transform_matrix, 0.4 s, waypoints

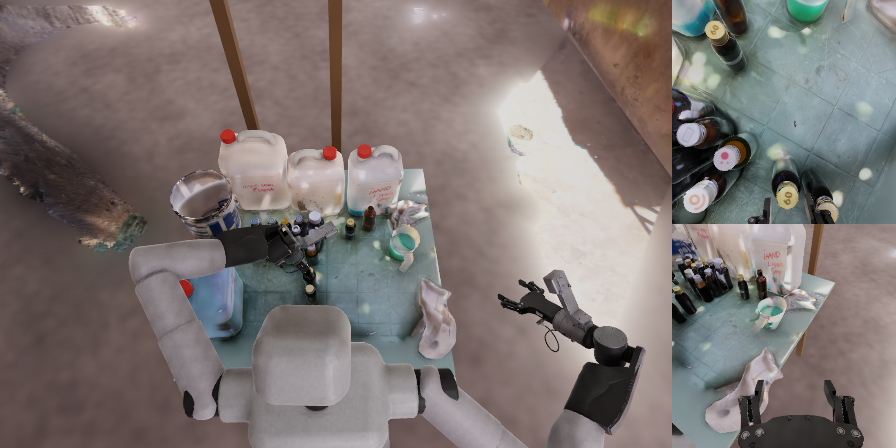R 264 -522 300, 70 42 -58, 51 -86 -2, 70. L 406 59 136, 11 -20 -97, -86 -51 1, 40. Camera -81 -38 1298, 49 0 -87, -1 -100 -1
right matrix: 0.506 0.509 0.696 0.264 0.285 -0.860 0.422 -0.522 0.814 -0.015 -0.581 0.300; gripper: 0.070
left matrix: 0.497 -0.861 0.107 0.406 -0.838 -0.508 -0.199 0.059 0.225 0.009 -0.974 0.136; gripper: 0.040

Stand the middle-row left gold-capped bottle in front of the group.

left matrix: 0.549 -0.827 0.120 0.523 -0.805 -0.562 -0.192 0.169 0.226 0.009 -0.974 0.141; gripper: 0.041
